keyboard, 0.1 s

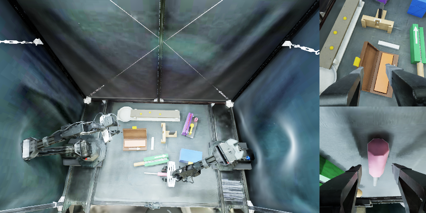R 36 1218 85, -51 86 4, -7 0 -100, 41. L -220 938 316, 72 65 25, 32 1 -95, 30. Camera 1239, 1 90 44, 100 -2 0

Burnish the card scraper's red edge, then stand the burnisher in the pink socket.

L> x1
